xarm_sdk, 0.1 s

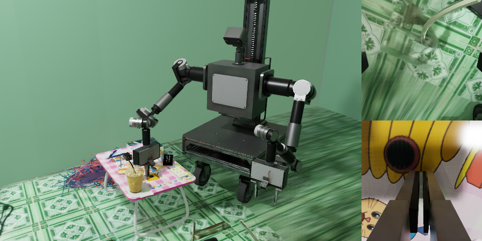R 631 -212 12, 1 0 -100, 100 -9 1, 2. L 545 418 71, 4 0 -100, 0 -100 0, 82. Base. Camera 1753 859 882, -75 -57 -34, -60 80 0
right.set_servo_cartesian([630.5, -212.2, 12.2, 179.7, 0.2, 84.8])
right.set_gripper_position(23)
left.set_servo_cartesian([545.0, 418.0, 70.9, -179.8, -2.4, 0.2])
left.set_gripper_position(848)
base.move(0.0, 0.0, 0.0)

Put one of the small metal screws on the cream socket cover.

right.set_servo_cartesian([628.4, -213.1, 21.2, 180.1, 0.4, 84.9])
right.set_gripper_position(0)
left.set_servo_cartesian([545.0, 418.2, 70.9, -179.7, -2.4, 0.3])
base.move(-0.1, 0.0, 0.0)
